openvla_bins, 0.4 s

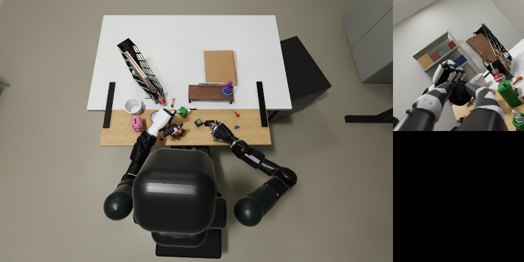R 62 -46 1030, -87 -46 -15, 13 -52 84, 15, tips 6 56 210, 13 87 202, -3 55 138, -25 64 135, -47 75 136. L -77 -66 1022, 98 -8 17, -3 -95 -30, 47, tips 6 41 186, 16 139 186, 25 88 133, 47 96 126, 69 107 120. Camera 1120, 1 -32 -95

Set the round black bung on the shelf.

85 113 125 90 57 178 0 128 128 128 128 128 128 128 128 128 128 128 128 128 128 128 128 127 129 128 128 128 116 128 128 128 128 128 128 128 128 128 128 128 128 128 128 128
